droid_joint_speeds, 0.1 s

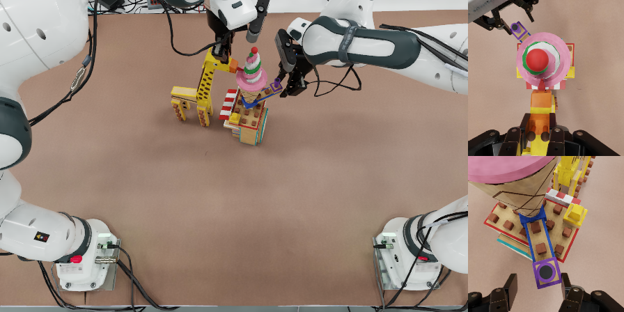R joints 37 8 -3 -119 32 132 -87, 452 -118 222, -11 39 -92, 98 21 -3, 57. L joints -18 20 -39 -78 14 94 50, 436 53 399, 0 0 -100, -96 27 0, 26. Camera -89 23 1038, 35 1 -94, 0 -100 -1

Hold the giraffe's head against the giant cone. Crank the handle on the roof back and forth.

[0.16, -0.29, 0.02, -0.45, 0.04, 0.50, 0.58, 0.38, 0.01, 0.00, -0.01, 0.00, 0.00, 0.00, 0.00, 1.00]
